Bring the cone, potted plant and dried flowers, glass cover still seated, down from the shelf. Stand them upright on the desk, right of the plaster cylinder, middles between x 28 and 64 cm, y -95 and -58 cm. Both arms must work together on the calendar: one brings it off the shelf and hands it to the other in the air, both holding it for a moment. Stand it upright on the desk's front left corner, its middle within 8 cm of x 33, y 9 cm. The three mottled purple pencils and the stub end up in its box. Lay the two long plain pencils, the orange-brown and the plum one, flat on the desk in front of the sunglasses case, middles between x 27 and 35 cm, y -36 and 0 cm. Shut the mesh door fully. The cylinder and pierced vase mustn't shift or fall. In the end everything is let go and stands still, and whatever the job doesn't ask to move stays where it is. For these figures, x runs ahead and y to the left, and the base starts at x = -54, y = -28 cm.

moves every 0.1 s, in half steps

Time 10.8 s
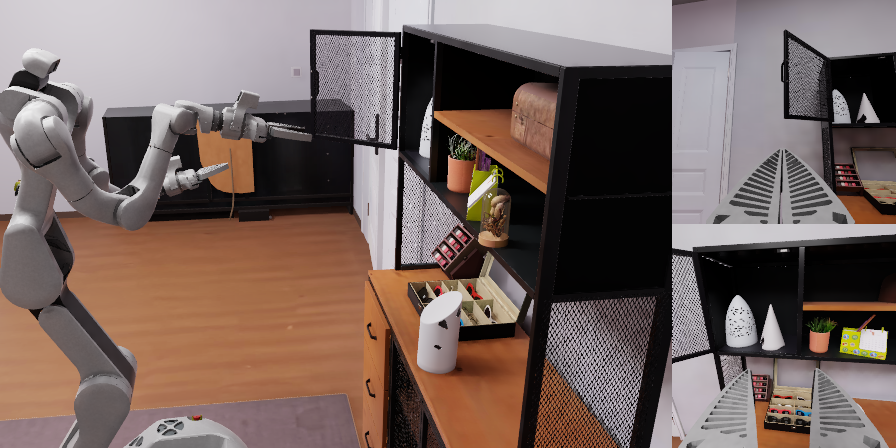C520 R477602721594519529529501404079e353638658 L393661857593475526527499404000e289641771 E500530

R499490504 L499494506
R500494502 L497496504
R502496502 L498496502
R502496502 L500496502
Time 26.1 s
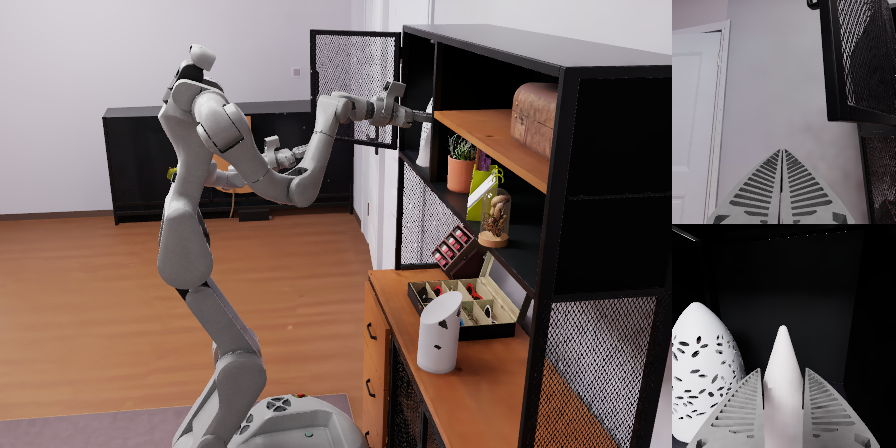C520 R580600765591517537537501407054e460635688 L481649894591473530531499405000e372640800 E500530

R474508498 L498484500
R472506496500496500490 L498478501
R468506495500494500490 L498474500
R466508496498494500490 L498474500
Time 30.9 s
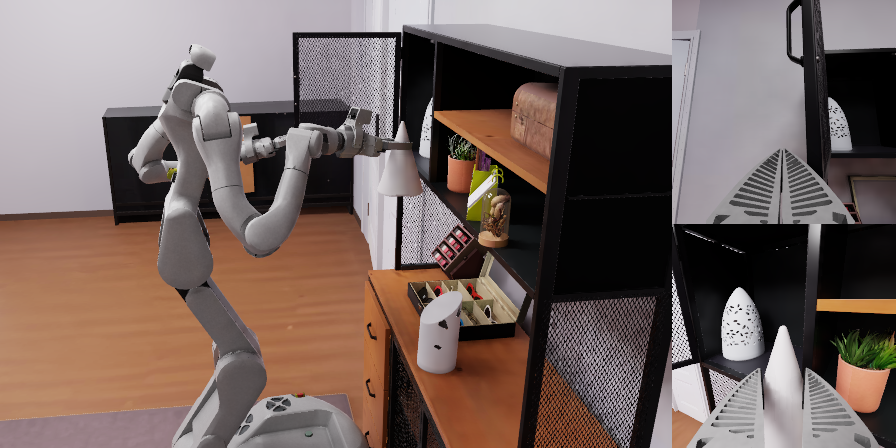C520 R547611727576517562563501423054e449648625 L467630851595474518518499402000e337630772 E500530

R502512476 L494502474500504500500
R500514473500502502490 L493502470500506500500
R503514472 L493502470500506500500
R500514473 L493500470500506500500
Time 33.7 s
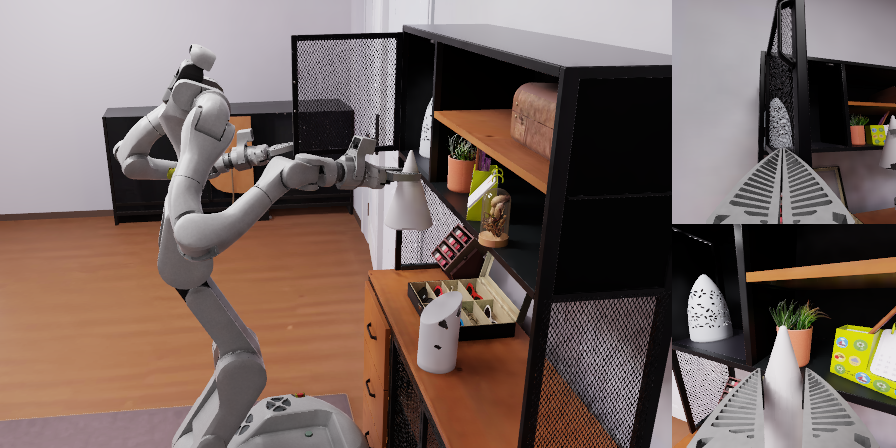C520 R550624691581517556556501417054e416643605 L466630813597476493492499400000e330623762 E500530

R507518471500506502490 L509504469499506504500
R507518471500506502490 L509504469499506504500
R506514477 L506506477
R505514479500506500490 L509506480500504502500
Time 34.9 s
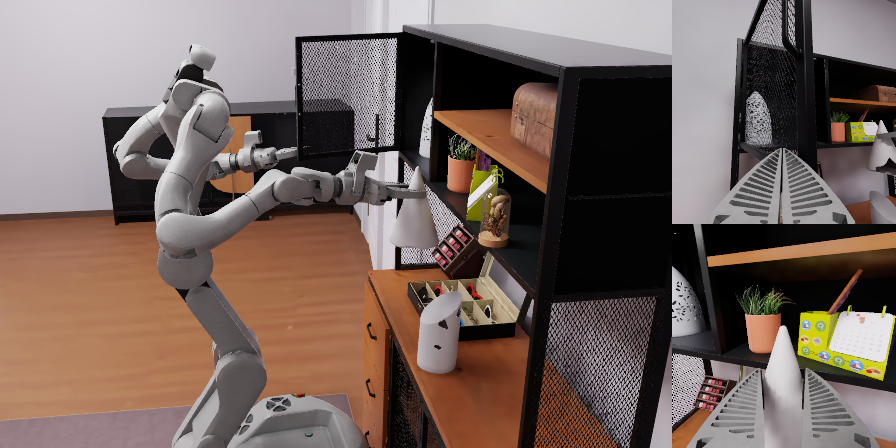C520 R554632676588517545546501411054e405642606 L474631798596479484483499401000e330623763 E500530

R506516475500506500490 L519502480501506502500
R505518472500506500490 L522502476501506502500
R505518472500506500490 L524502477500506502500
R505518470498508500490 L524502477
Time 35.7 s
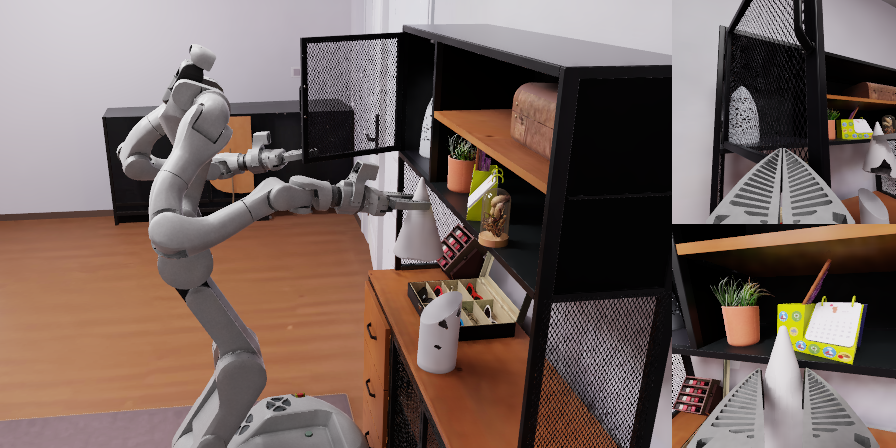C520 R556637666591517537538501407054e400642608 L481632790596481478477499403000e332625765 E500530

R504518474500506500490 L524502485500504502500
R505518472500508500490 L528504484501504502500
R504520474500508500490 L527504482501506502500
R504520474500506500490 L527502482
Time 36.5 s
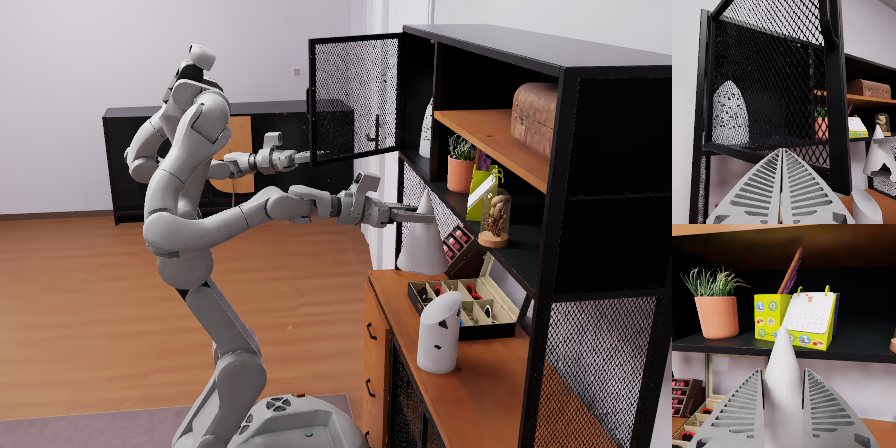C520 R558642656594518529529501404054e396642610 L491632784594482472472499404000e336630770 E500530

R504516474500506500490 L526502488
R506520475500506500490 L528502486501504502500
R506516475500506500490 L528502486
R504516476500506500490 L530502485501504502500
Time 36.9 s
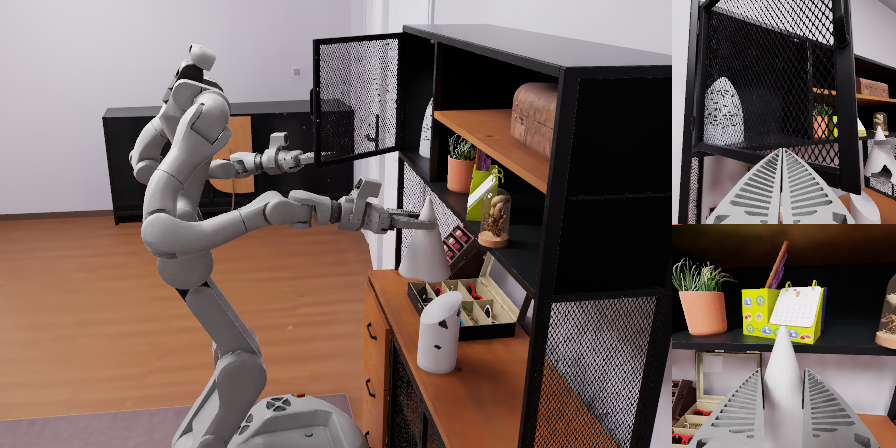C520 R559645651595518525525502403054e395643612 L496633781594483470469499405000e339632772 E500530

R505516472500508500490 L530502485
R505518472498508500490 L530500487501504502500
R503516480 L521500491
R503516480500504500490 L523500491e516514504
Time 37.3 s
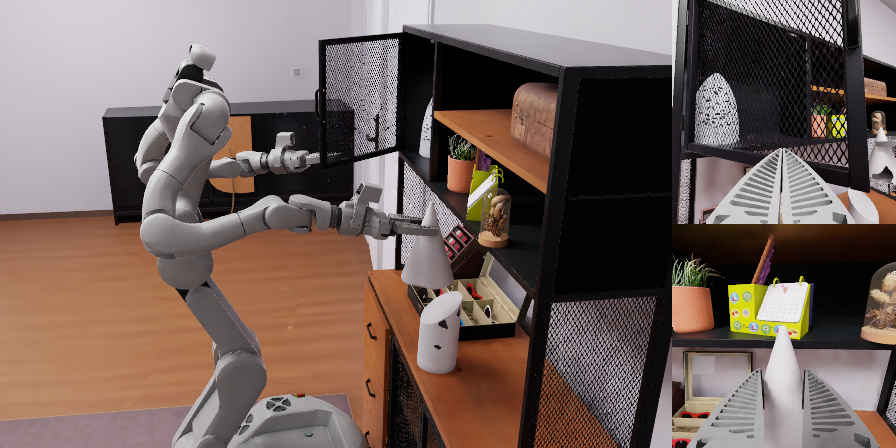C520 R560647646596517521521501402054e394643613 L500633779593484468467499405000e342634775 E500530

R503516478500506500490 L527502490
R504516474500508500490 L531502491
R504518474500508500490 L531502491501502502500
R506516475498506500490 L530502493
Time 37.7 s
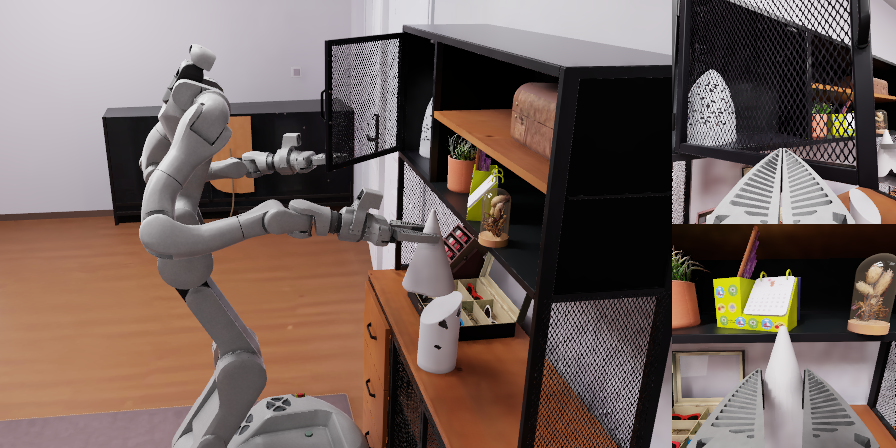C520 R560650641597518516516502401054e393643615 L506633777593485467467499406000e346637776 E500530

R506514475498506500490 L531502491
R507514473500506500490 L531502491
R505510481 L524502493
R505510481498506500490 L524502495501502502500
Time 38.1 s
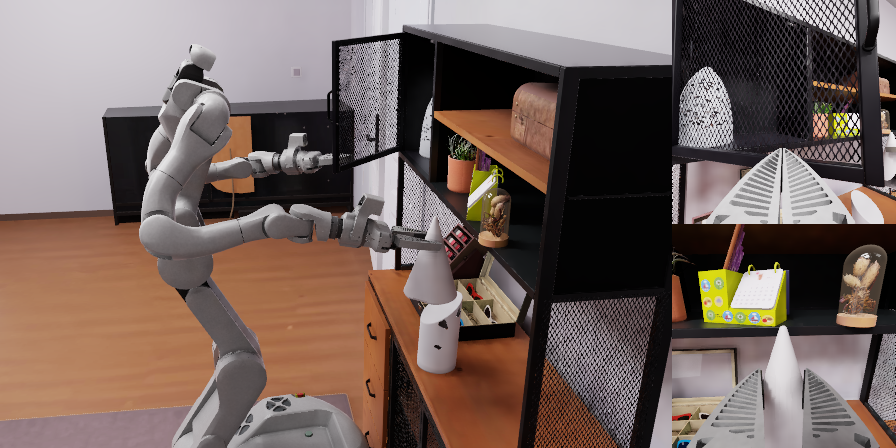C520 R561653637598518512512502401054e393644616 L511633775593486467466499406000e350640778 E500530

R508510477499506498490 L528504494
R508514475500506498490 L532504493
R506514475500506500490 L532504493
R506512477498506500490 L532502495
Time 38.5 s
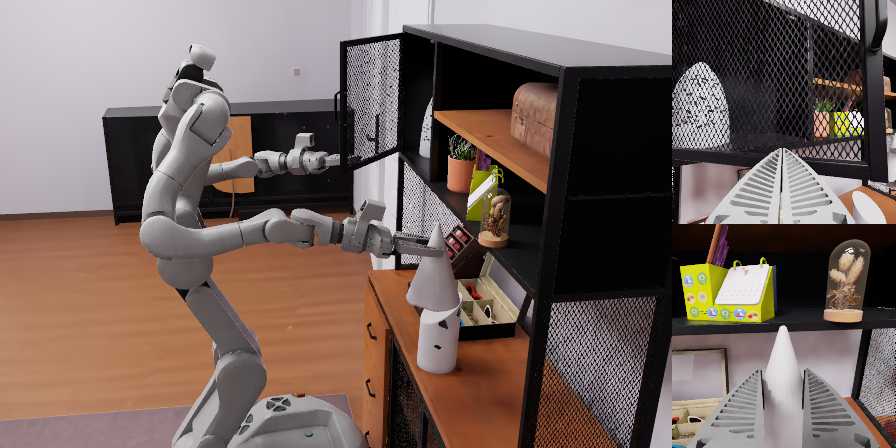C520 R562655631598518508508502400054e393644617 L516633774593486466465499406000e355642780 E500530

R506514475498508500490 L532502495
R506514475500508500490 L532504495501500502500
R504510482 L524504495
R505508481498504500490 L523502497
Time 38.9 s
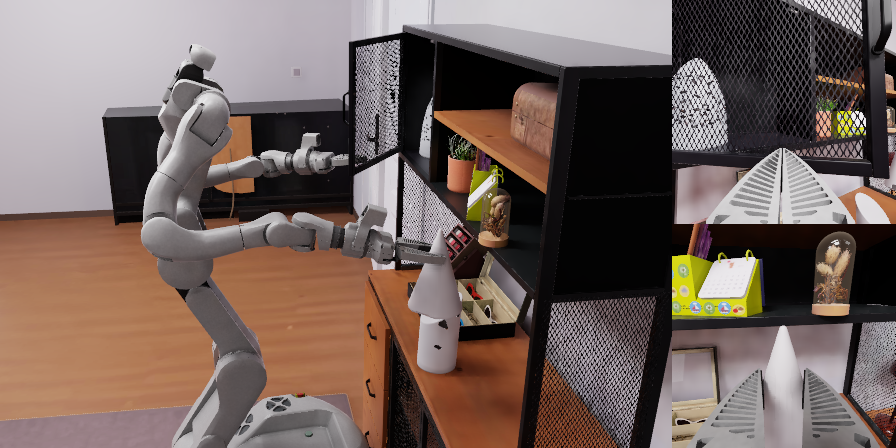C520 R563658627598518504503502400054e393645619 L522633773593487466465499406000e359644781 E500530

R506510477498506500490 L528504496500498502500
R507512473499508498490e504510517 L532504497
R507512473499506498490e504510519 L533502498
R508514477500506500490 L533502498501498502500
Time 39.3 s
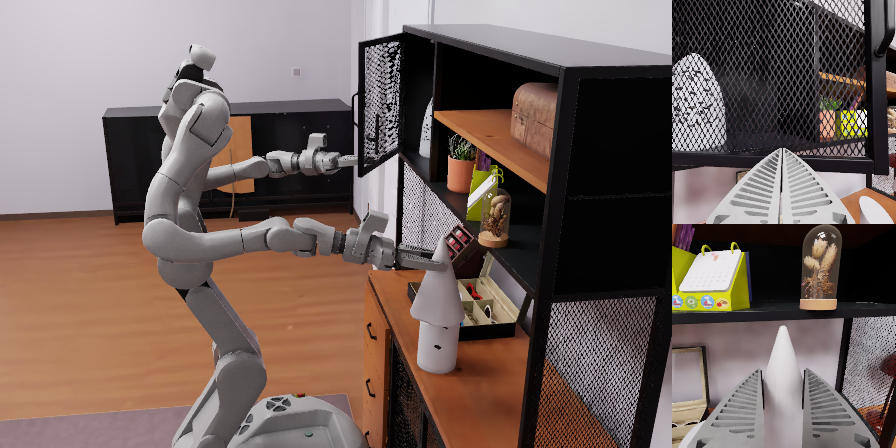C520 R564661622598518499499502400054e394647621 L527634772593488466466498406000e363646782 E500530

R508512475500506500490 L533502498
R507512471498508500490 L532500495
R506510477 L525502498
R505508481499504498490 L525502500502496500500
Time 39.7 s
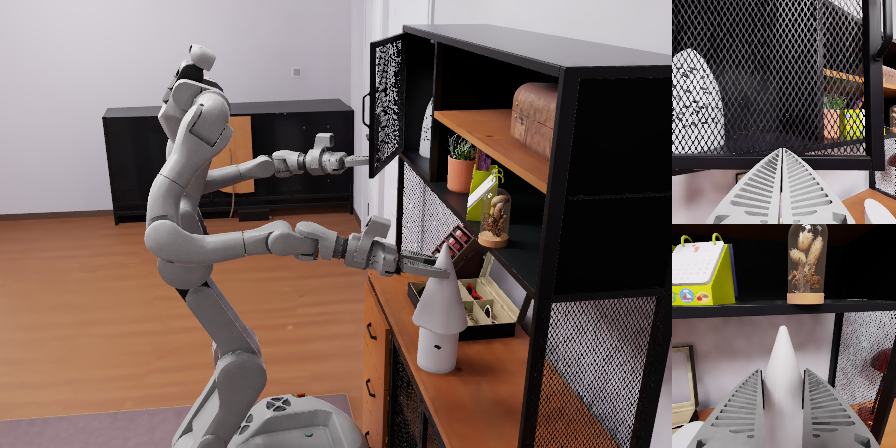C520 R565663616598518495494501400054e395648622 L533633771594488467467499406000e368648783 E500530

R505512479500506498490 L529504501
R508514477500506500490 L531502499
R508514477498506500490 L533502502
R506512477498506500490 L533502500500496500500
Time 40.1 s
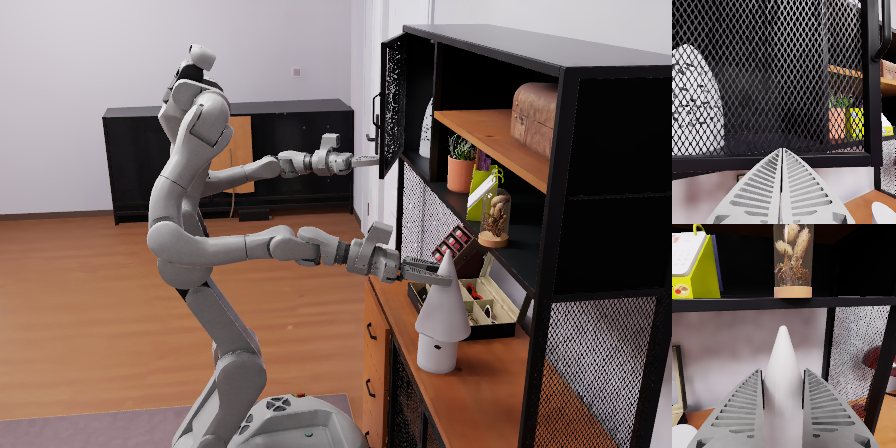C520 R566666611598518490490502401054e396649624 L538634770594488468468499405000e373649784 E500530

R506514477500506500490 L533502500
R508514477500506500490 L533500500
R507510481 L524500502
R506510483499506498490 L524502502500496502500
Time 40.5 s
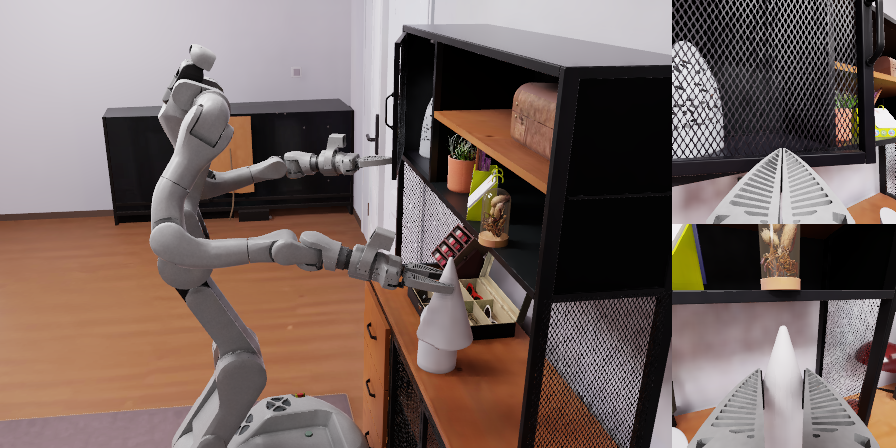C520 R567669607597518486486502401054e398649625 L543634770595488470469499405000e378651784 E500530

R507514481499506498490 L530504503
R507520481498506500490 L532502504
R509518481498506500490 L532500504502496500500
R508518483498506500490 L532500504
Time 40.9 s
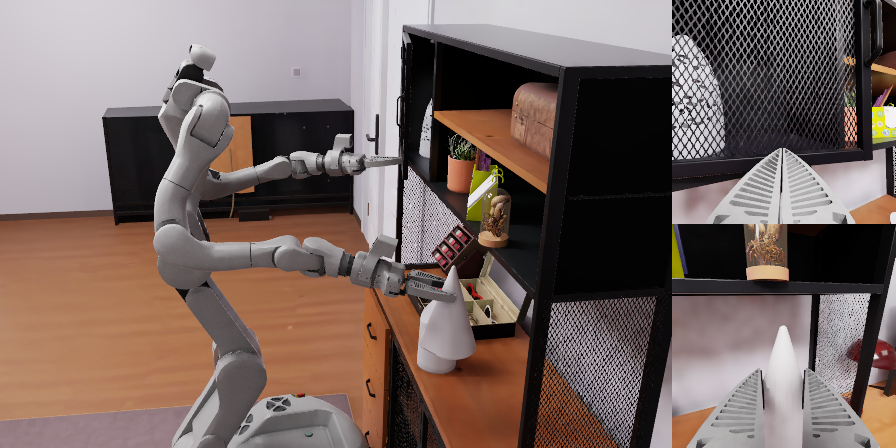C520 R568672603597518482481502402054e400651627 L549634770595489471471499404000e383652784 E500530

R509518481498506500490 L532502504500496500500
R509520481500506500490 L534502504
R507514489 L524500502
R507514489498504500490 L518500502500496500500
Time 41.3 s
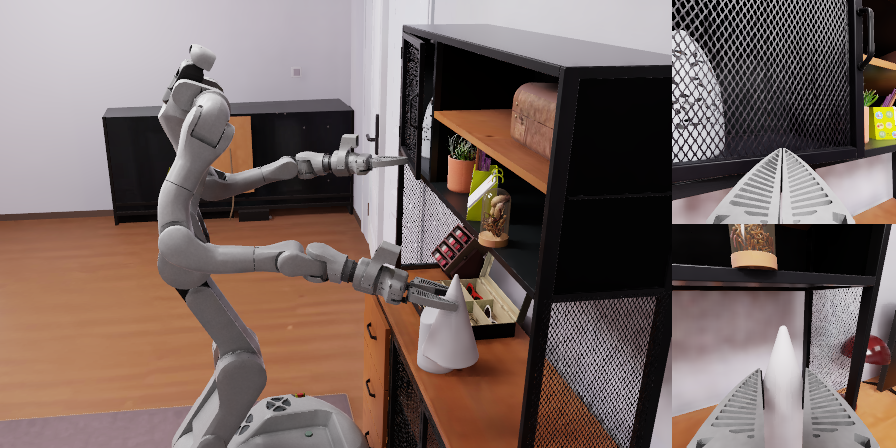C520 R569676599596519478477502403054e402652628 L554634770596489473473499404000e388652784 E500530

R507516487498506500490 L516502502
R508520483498506500490 L514502501
R510520484499506498490 L516502504
R508522483499506498490 L516504502
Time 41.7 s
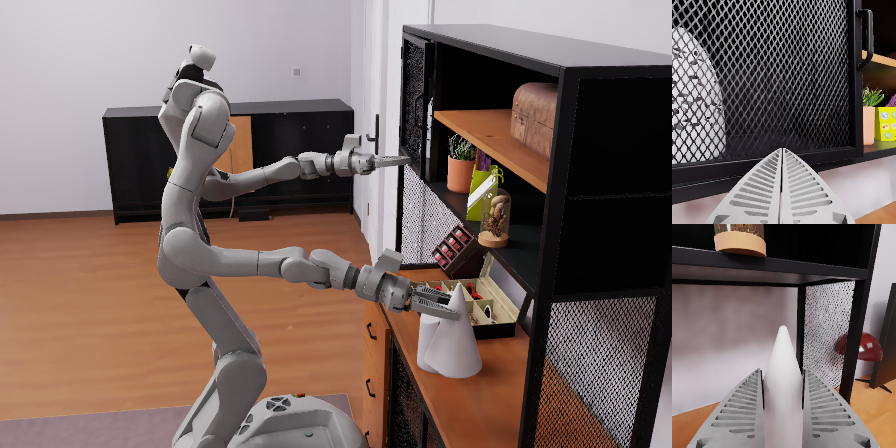C520 R571680595595518474473502404053e405653630 L557634770596489474474499404000e390653784 E500530

R508520485500506500490 L516504502
R508520485500506500490 L516502502500498500500
R508514492 L512500503
R509516490498504500490 L506500501
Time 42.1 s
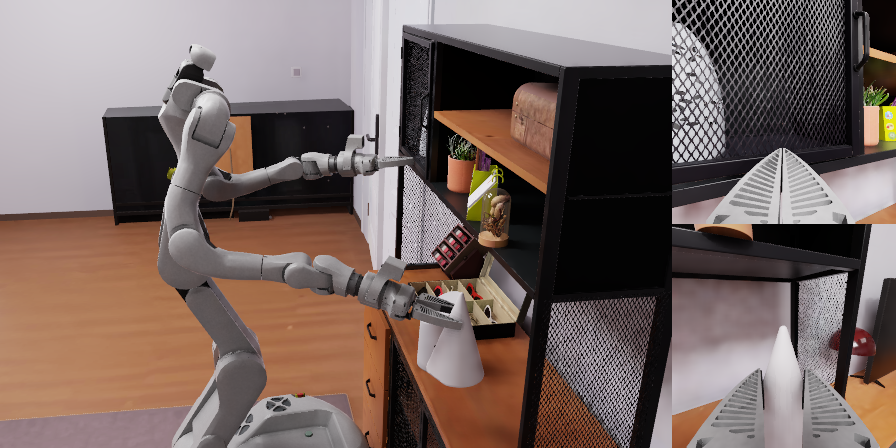C520 R572684591594519470469502405053e408654632 L559634771596489474474498403000e392653784 E500530

R509516488498506500490
R510520486498506500490
R510520486498506500490
R508520483498506500490
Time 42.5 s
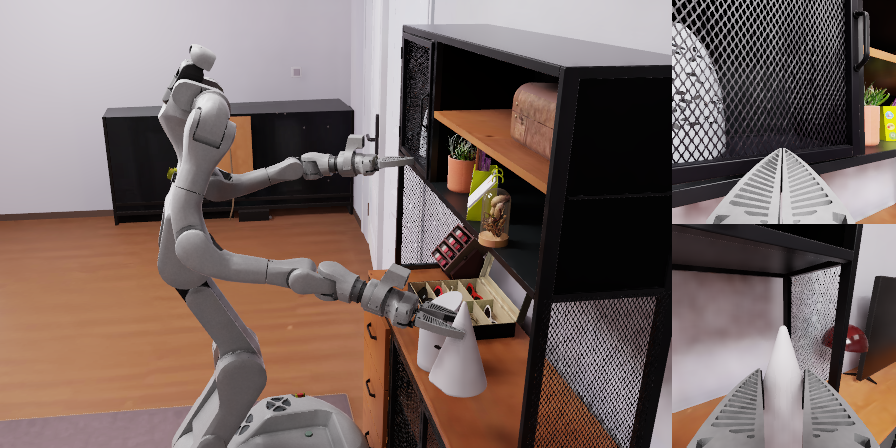C520 R573689588592519465464502407053e411655634 L559634771596489475474498403000e392653784 E500530

R510520486499506498490
R510520486499506498490
R508514492
R509512490500504500490
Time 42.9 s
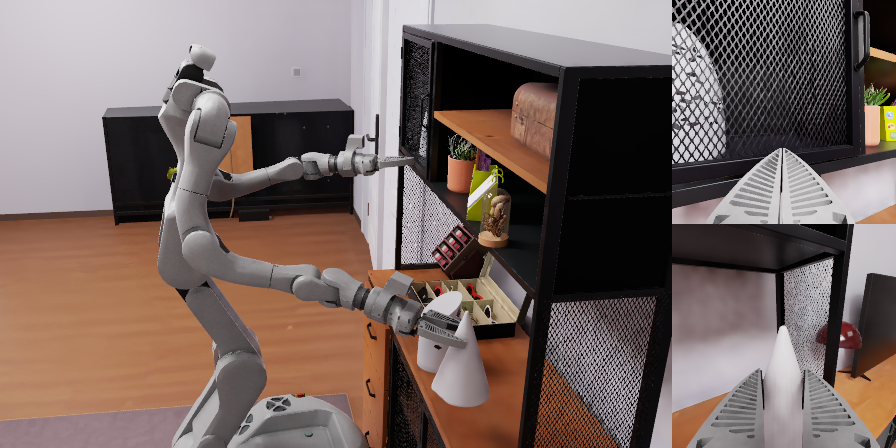C520 R574693584590518462461502408053e415656636 L559634771596489475474499403000e392653784 E500530

R509516488498504500490
R510518486498506500490
R510520486498506500490
R511518488498506500490
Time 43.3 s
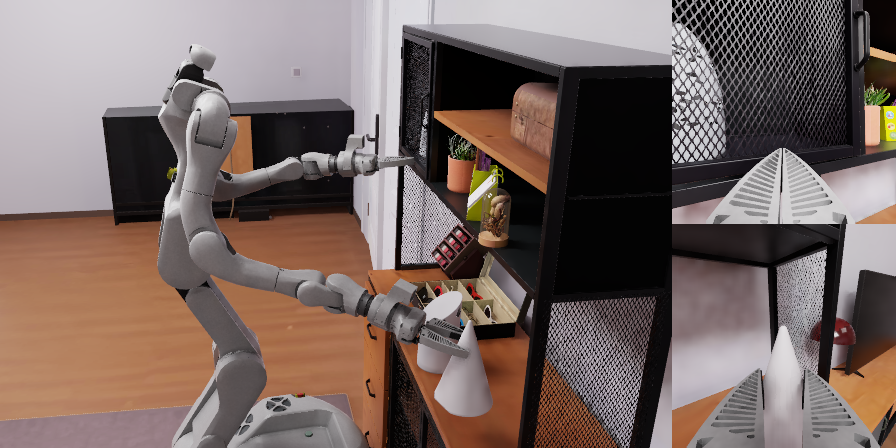C520 R575697580589518457456502410053e419656638 L559634771596489475474499403000e392653784 E500530

R510518486498506500490
R512518486498504500490
R508514492
R508514492498504500490
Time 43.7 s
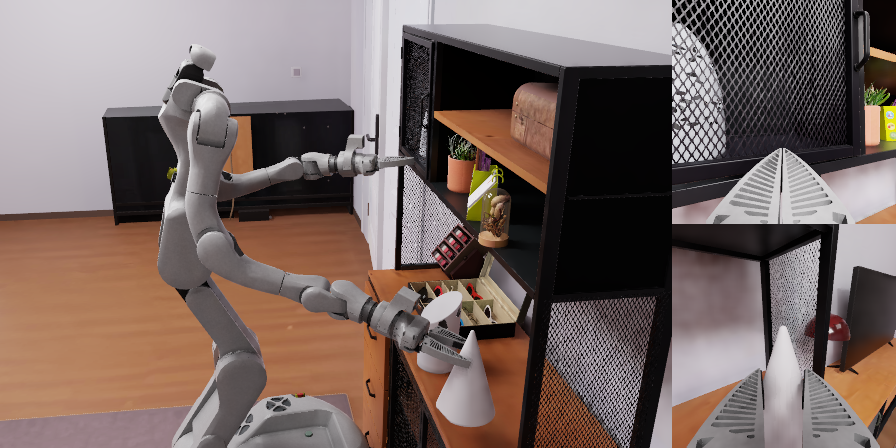C520 R576701577587519454453502412053e424657640 L559634771596489475474499403000e392653784 E500530

R511516490e529500517
R511518488500504500490
R510520486500506498490
R510518486499506498490
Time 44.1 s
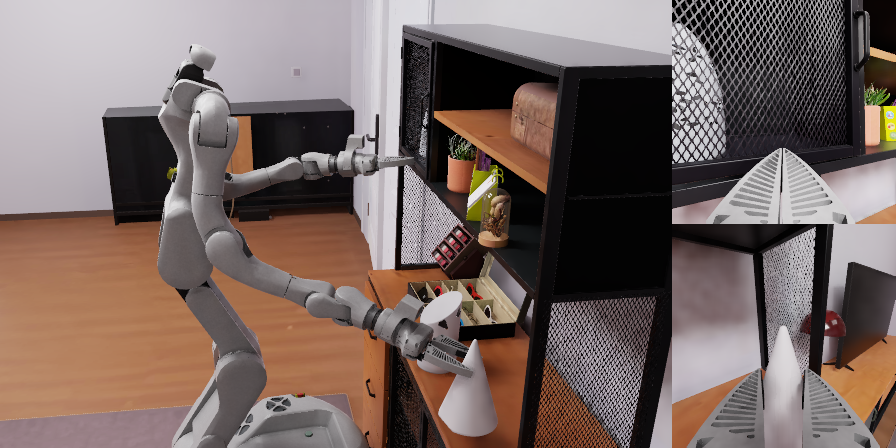C520 R578706574585519451450502414053e430657642 L559634771596489475474499403000e392653784 E500530

R510518484498506500490
R510516482
R509508490498502500490
R508510494
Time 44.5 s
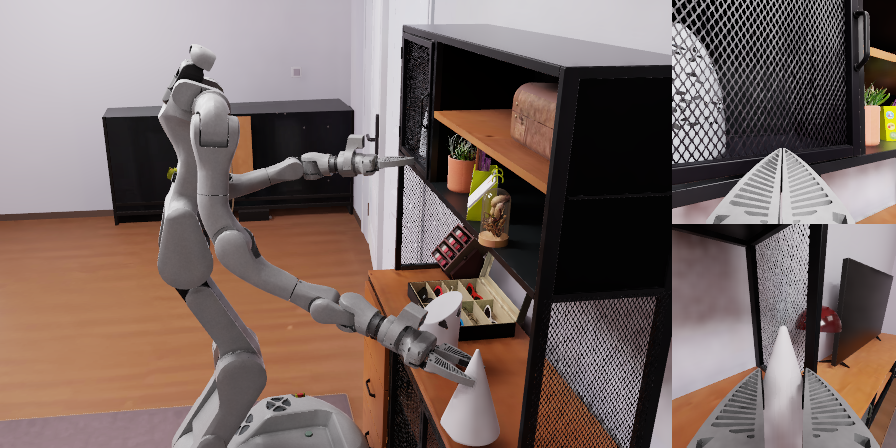C520 R579710571583519448447502415053e435656644 L559634771596489475474499403000e392653784 E500530

R507518498498502500490
R506522499
R508516500
R508516502
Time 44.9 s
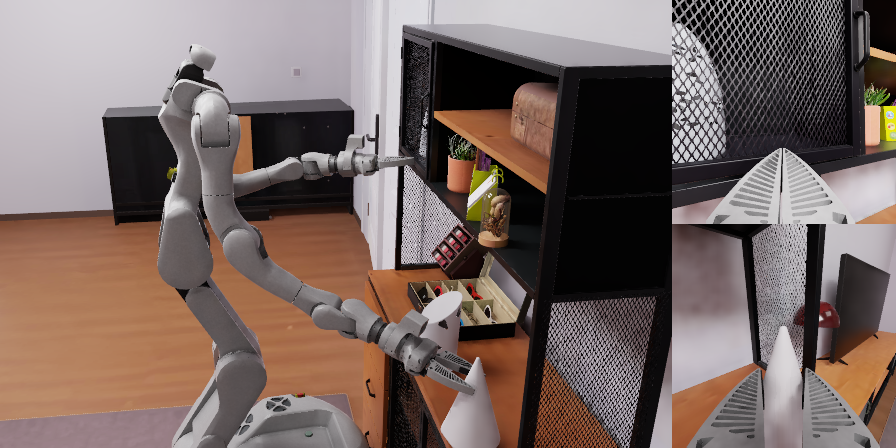C520 R579715571583519447446502416053e440655645 L559634771596489475474499403000e392653784 E500530

R506512501
R506510499
R508508500
R506506499
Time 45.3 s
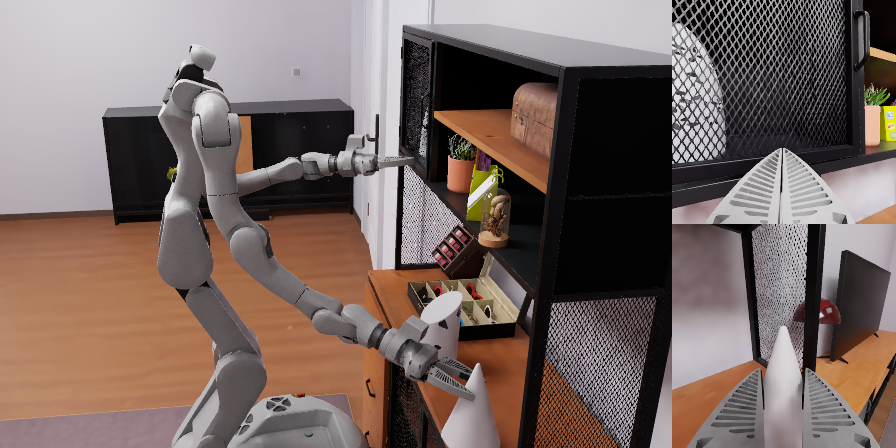C520 R579718570583519447446502416053e445654645 L559634771596489475474499403000e392653784 E500530

R506504499497500497490
R506506499e530490503
R508500502
R506498499
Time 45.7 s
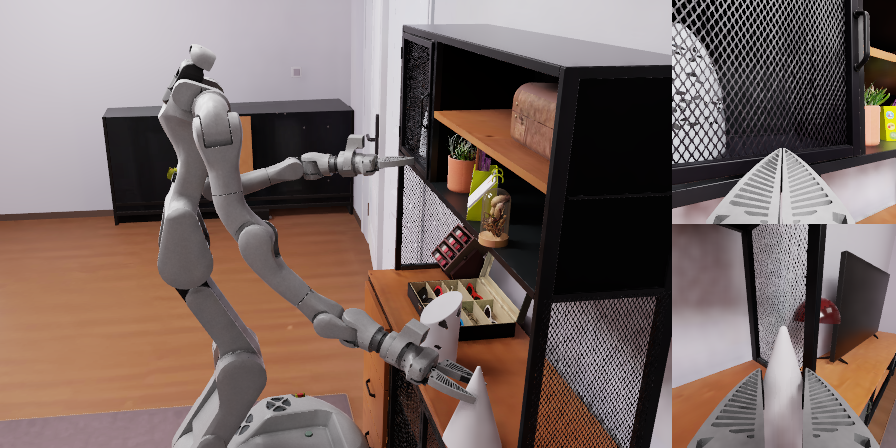C520 R580720570582518446445501416053e450652645 L559634771596489475474499403000e392653784 E500530

R504502501
R503506503
R505504503
R505504503
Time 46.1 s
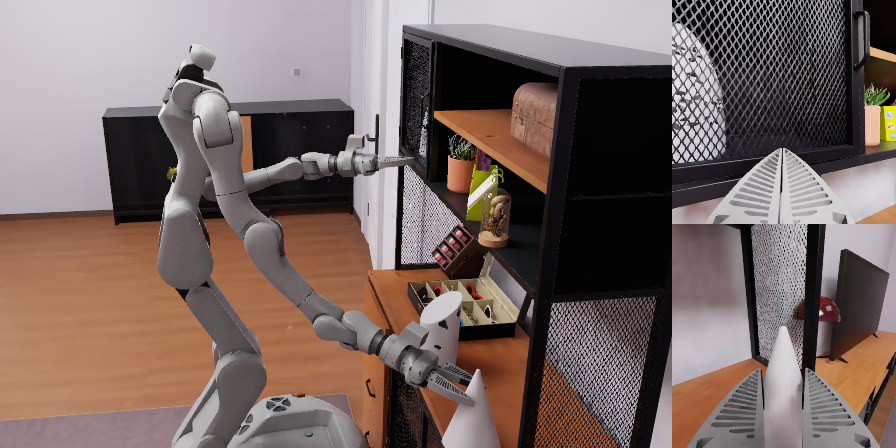C520 R580722570582518446445502416053e454650646 L559634771596489475474499403000e392653784 E500530

R505504503
R505506503
R505510503e534482502
R503510503
